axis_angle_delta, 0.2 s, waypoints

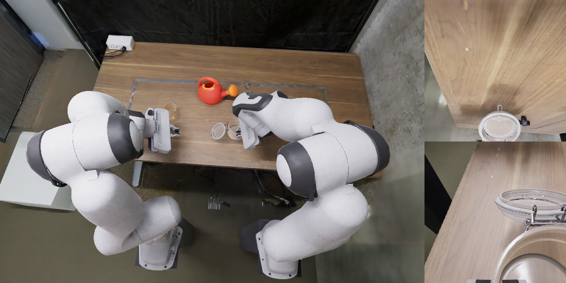R 419 -65 115, -14 49 -86, 98 17 -6, 6. L 403 212 128, 14 -86 -50, 98 18 -3, 9. Camera -35 25 1100, 38 2 -92, 6 -100 0

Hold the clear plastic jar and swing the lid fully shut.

right position: -1.0 -0.4 0.7; rotation: -0.38 0.21 0.90 1.7; gripper: 0.0
left position: 0.3 -3.5 -1.0; rotation: 0.33 -0.84 -0.42 1.6; gripper: 0.9
